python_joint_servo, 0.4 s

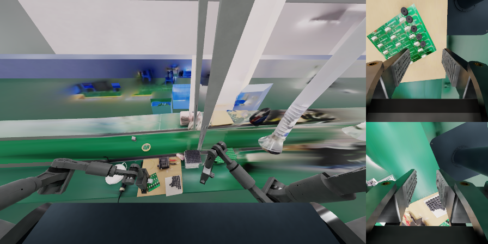R joints -82 106 67 -104 4 106 153, 312 -145 190, 0 0 -100, -92 39 0, 29. L joints 54 78 -7 -87 -39 64 1, 297 259 70, -2 0 -100, -100 1 2, 48. Torso joints 334. Base. Camera 57 0 956, 73 -1 -68, 0 -100 1
right.servo_j([-1.429, 1.845, 1.164, -1.816, 0.069, 1.849, 2.667])
right.gripper.move(0.029)
left.servo_j([0.935, 1.370, -0.114, -1.526, -0.678, 1.111, 0.017])
left.gripper.move(0.048)
torso.move(0.334)
base.move(0.000, 0.000, 0.000)

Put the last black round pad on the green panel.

right.gripper.move(0.030)
left.servo_j([0.904, 1.302, -0.163, -1.708, -0.705, 1.236, -0.019])
left.gripper.move(0.050)
